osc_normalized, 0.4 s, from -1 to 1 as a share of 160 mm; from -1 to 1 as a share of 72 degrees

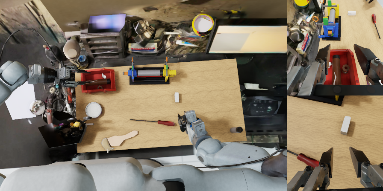R 241 -344 237, 56 18 -81, 27 -96 -2, 30. L 421 60 326, 0 -88 -47, -100 1 -1, 41. Camera 145 -157 1460, 16 -1 -99, -7 -100 0

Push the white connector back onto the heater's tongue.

[0.172, 0.000, -0.119, -0.024, -0.024, -0.247, 0.44, 0.000, 0.000, 0.000, 0.000, 0.000, 0.000, 0.19]
